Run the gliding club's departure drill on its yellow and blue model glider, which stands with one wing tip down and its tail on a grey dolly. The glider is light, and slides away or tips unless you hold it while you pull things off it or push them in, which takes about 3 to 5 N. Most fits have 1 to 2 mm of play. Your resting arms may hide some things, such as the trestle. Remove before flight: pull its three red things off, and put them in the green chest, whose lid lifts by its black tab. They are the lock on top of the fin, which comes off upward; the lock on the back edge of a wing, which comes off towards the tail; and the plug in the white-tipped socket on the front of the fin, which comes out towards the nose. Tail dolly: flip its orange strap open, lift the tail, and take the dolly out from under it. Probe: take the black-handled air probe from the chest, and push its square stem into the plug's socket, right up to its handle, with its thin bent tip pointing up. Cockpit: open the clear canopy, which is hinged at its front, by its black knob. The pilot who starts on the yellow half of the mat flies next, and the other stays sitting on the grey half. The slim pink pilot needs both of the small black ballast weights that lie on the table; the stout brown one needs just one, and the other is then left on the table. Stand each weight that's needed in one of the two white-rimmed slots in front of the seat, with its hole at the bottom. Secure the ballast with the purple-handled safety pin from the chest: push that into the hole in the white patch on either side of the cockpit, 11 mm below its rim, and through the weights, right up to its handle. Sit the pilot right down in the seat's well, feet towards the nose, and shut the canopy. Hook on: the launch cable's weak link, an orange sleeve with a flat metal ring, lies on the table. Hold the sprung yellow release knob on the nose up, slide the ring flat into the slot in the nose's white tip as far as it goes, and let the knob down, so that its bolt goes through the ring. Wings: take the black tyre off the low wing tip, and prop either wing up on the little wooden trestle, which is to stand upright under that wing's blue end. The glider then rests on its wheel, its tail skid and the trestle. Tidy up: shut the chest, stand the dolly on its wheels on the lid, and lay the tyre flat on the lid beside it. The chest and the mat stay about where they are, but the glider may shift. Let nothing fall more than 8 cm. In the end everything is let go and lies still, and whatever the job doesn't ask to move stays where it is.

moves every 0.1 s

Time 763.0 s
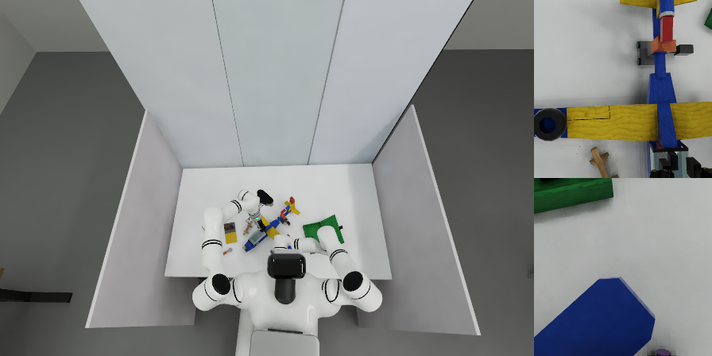C563 R512881319500600500500500400013e557773318 L487857357512598487566482427023e445752331

R500501500500500500512
R500501500500500500510
hold
hold
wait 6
L482496502e488499498
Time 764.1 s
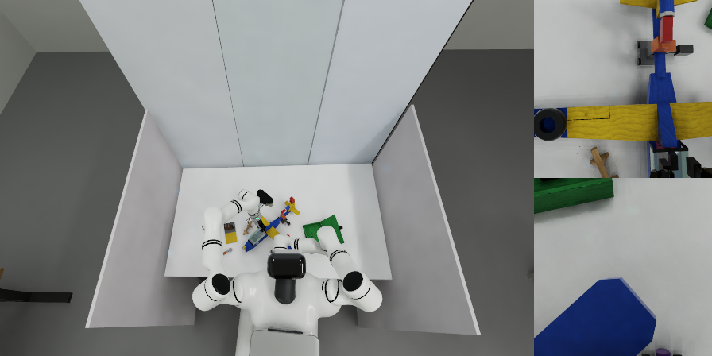C563 R512881319500600500500500400023e557773317 L486856357513598487565482427023e443752330

L441486505499500499500e458495489
L405479505e437490479
L414482500500498502500e447490478
L460491496e475495488
L495498498
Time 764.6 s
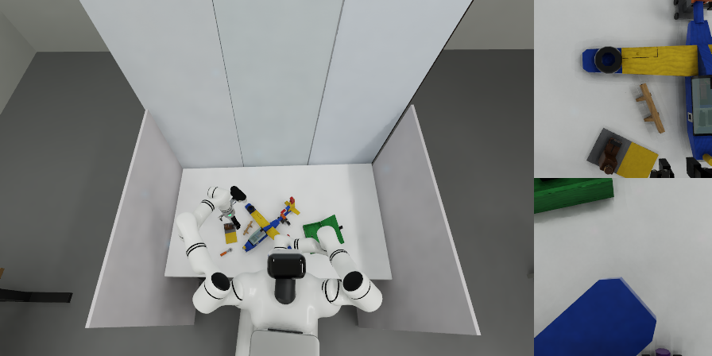C563 R512881319500600500500500400023e557773317 L455849358512598487566482427023e424749324

L502500500
hold
hold
R500497500
R500494500
R501490501
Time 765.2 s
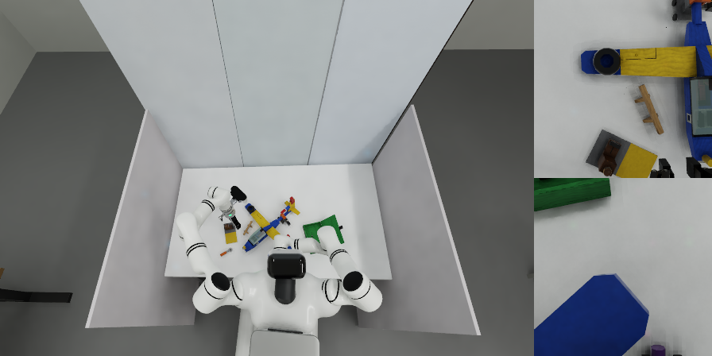C563 R511880318500600499500499400023e557773318 L456849358512598487565482427023e424749324

R502487502
R501487503500498500500
R501487504500496500500
R502487506501494499508
R502488506501493499508
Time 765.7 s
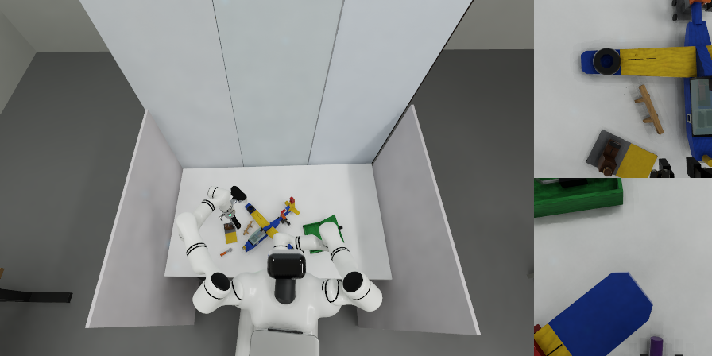C563 R511874319500600500507500400027e559770321 L456849358512598487565482427023e424749324

R501488506500492500511
R501487506500492500507
R502487506500493499509
R501487505500493499506
R501487506500493500509
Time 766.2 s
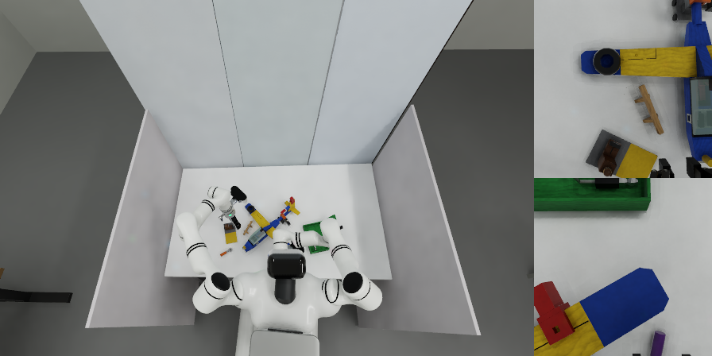C563 R511868321500600499522499402041e559766324 L456849358512598487565482427023e424749324

R501487506501492500506
R502487506501492500509
R501487505500492500506
R502487506500493499509
R501487506500493499506e498485508
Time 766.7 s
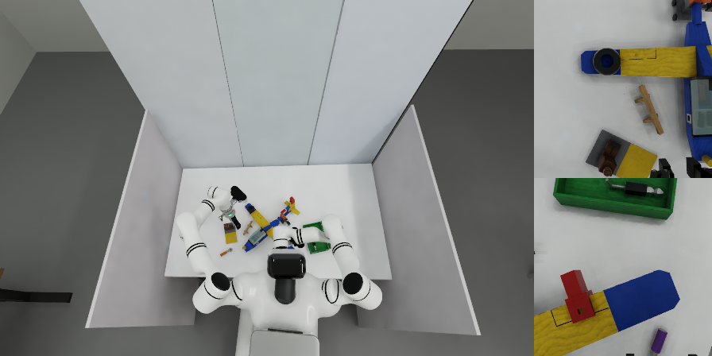C563 R511862322500600499536499407053e560761327 L456849358512598487565482427023e424749324

R500487505500492500508e499485508
R501488507501492500506
R501492508501488500505
R501495509500485500500
R500497509500484500500
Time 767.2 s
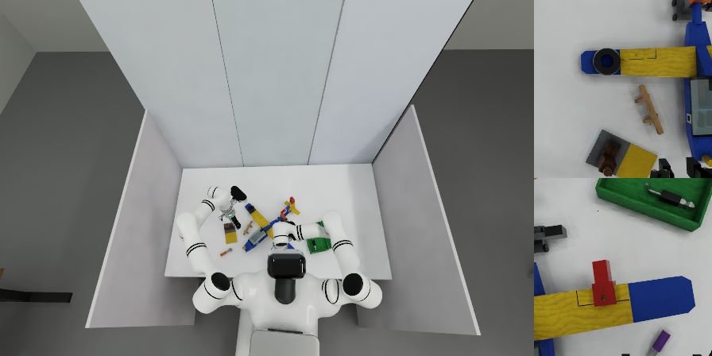C563 R511858325500600499557499418061e559756329 L456849358512598487565482427023e424749324

R501499510500483500500
R501499510500482500500
R501499511501483499500
R500499510501483500500
R500499509500482500500
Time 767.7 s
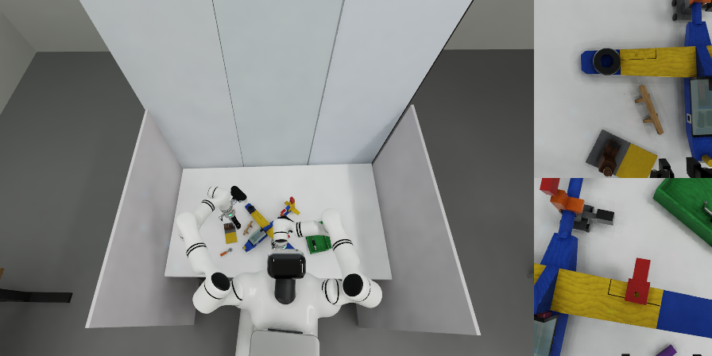C563 R511858329500600499582499442061e558754330 L456849358512598487565482427023e424749324

R501499510500482500500
R500499511500483500500
R501499510500483499500
R501499510501483499500
R500499509500482500500
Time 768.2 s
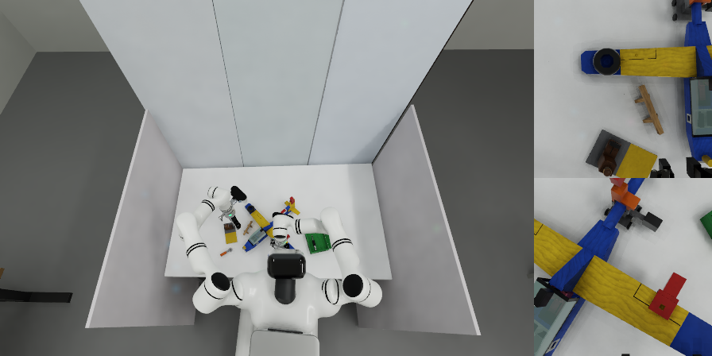C563 R511858334501600499597499474061e558752331 L456849358512598487565482427023e424749324

R500499509500482500500
R501499510500483500500
R500499510500483500500
R500499511501483500500
R500499510501482500500e501502499
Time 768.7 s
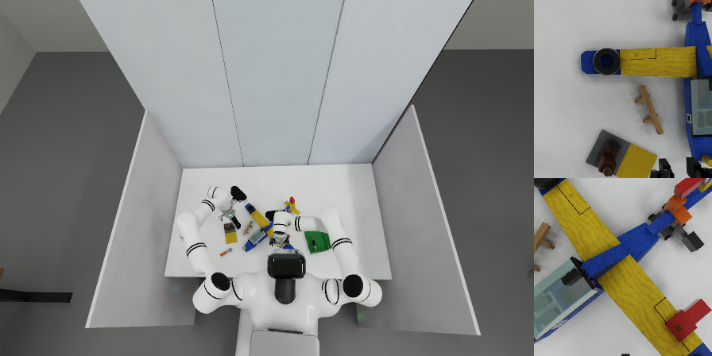C563 R510858338501600500600499509061e557751331 L456849358512598487565482427023e424749324

R500499509500483500500e501503499
R501500507500485500500
R501500504499491500500
R500501504499492500500
R500502505500490500500
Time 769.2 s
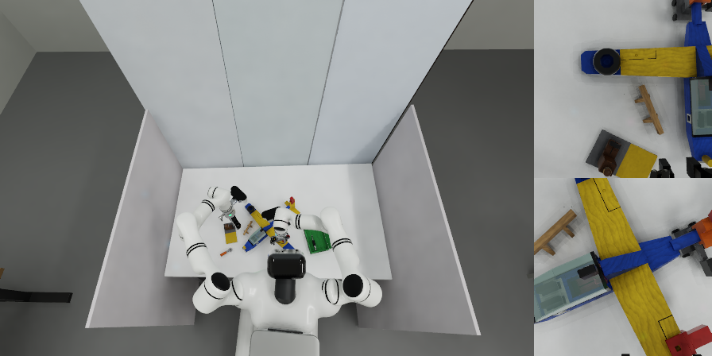C563 R511858342501600500595499533061e557752331 L456849358512598487565482427023e424749324

R498502503500490500500
R499501502500493500500
R499501503500494500500
R500501503500493500500
R500501503500493500500
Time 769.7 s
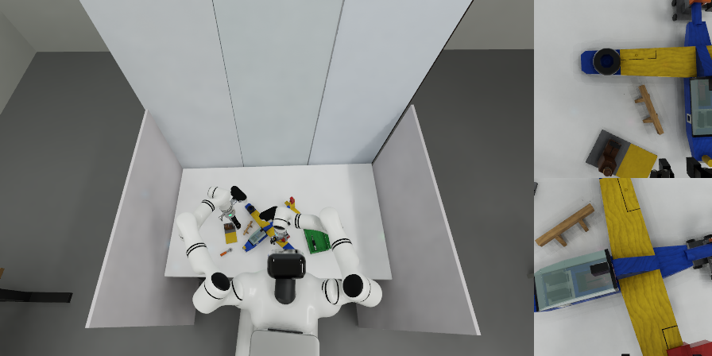C563 R511859343501600500589499546061e557752331 L456849358512598487565482427023e424749324

R499501502500493500500
R499502503500494500500
R499501501500496500500
R500500501500496500500
R500501502500494500500
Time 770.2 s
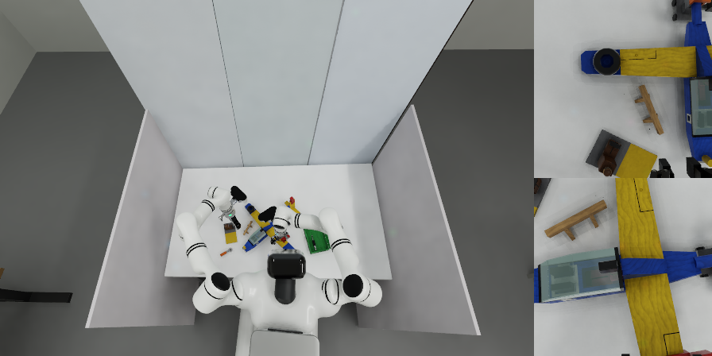C563 R511860345501600500583499555061e556752331 L456849358512598487565482427023e424749324

R499501503500494500500
R499501503499494500500
R499501502499494500500
R499501502500495500500
R498500501500495500500
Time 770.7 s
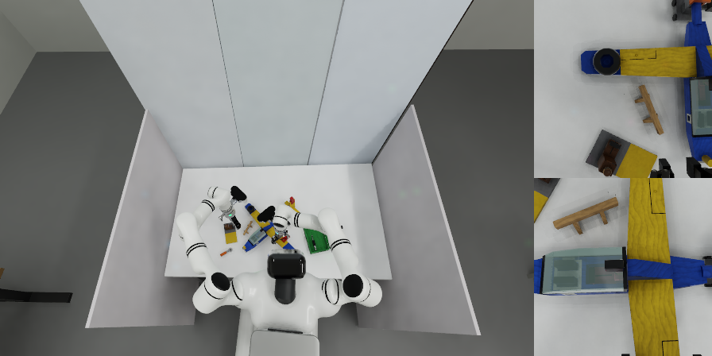C563 R511860346501600500577499564061e555753330 L456849358512598487565482427023e424749324

R498500501500496500500
hold
hold
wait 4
R499502501
R498505503
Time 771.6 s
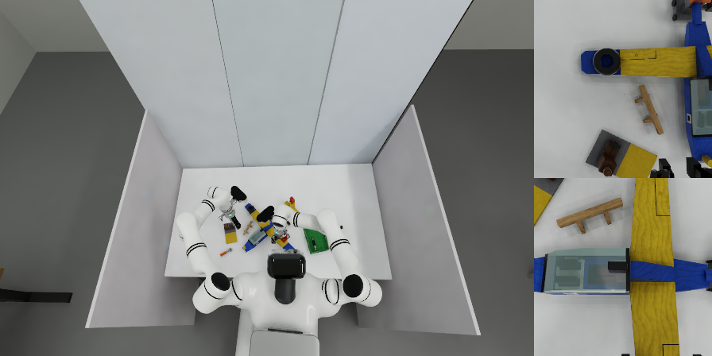C563 R510861347501600500575499566061e554753330 L456849358512598487565482427023e424749324

R497506503
R496505502
R496504501
R497504501
R498503501
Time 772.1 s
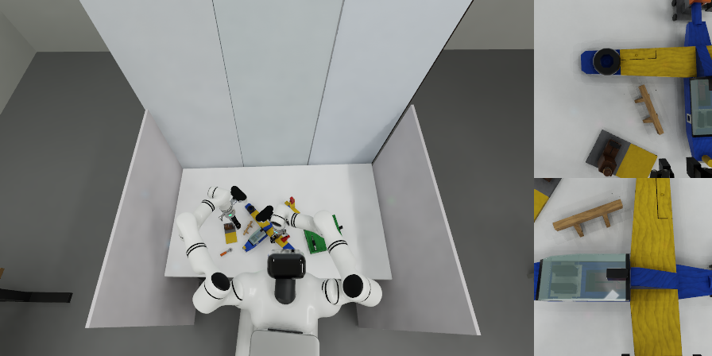C563 R509864348501600500575499566061e552755329 L456849358512598487565482427023e424749324

R498502500
R498503500
R498503500
R499503501
R499503501
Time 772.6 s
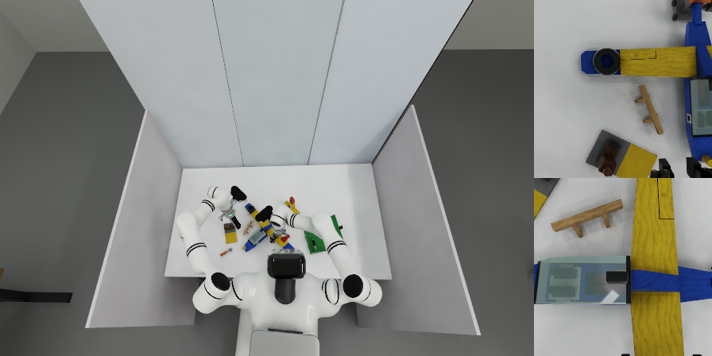C563 R509865349501600500575499566061e550756328 L456849358512598487565482427023e424749324

R499503500
R498502499
R499503499
R499503500
R500503500
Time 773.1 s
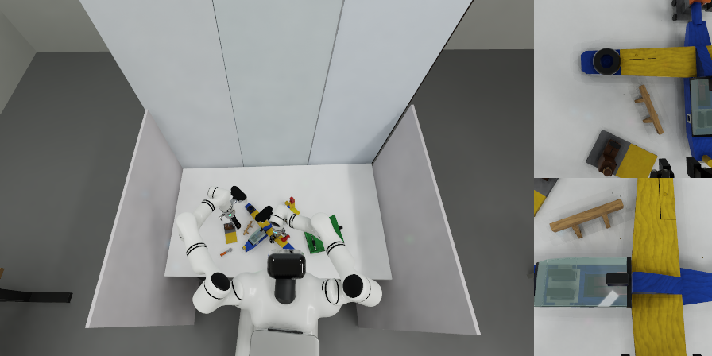C563 R508866349501600500575499566061e549757327 L456849358512598487565482427023e424749324

R500504499
R500504499
R500503499
R501502499
R500502499500500500460
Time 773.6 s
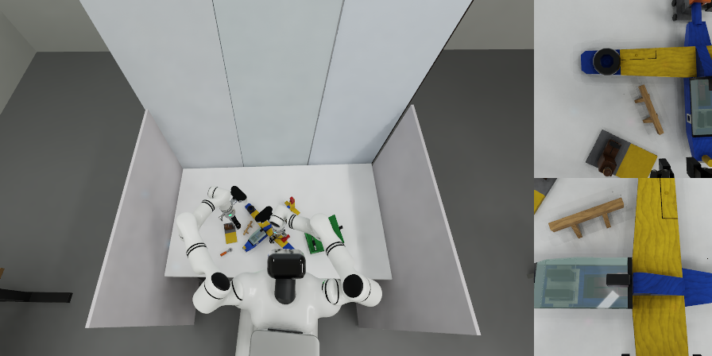C563 R508867349501600500575499566055e549757326 L456849358512598487565482427023e424749324

R500501499500500500460
R501501500500500500460
R501501500500500500460
R501501500500500500460
R501500500500500500460
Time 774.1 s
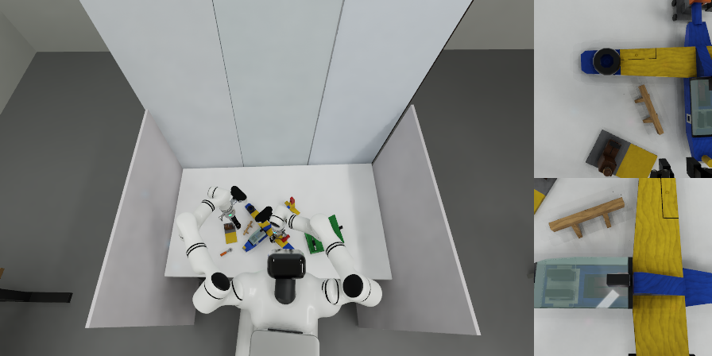C563 R508867349501600500575499566048e549757326 L456849358512598487565482427023e424749324

hold
hold
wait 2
L496499496e494500496
L484497488500499499500e481501486
L466494478499497498500e466501473
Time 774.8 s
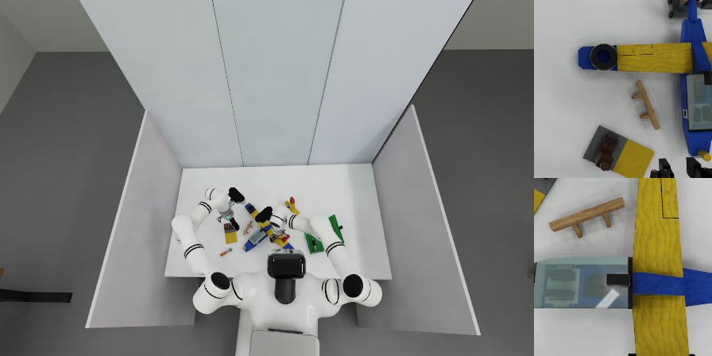C563 R508868349501600500575499566048e549757326 L453848355514598486566480427023e419749319

L450490470500497499500e457499461
L440485465502498502500e454496451
L435482463503498505500e459492447
L437481465503499507500e468488450
L447483470502500508500e478487460
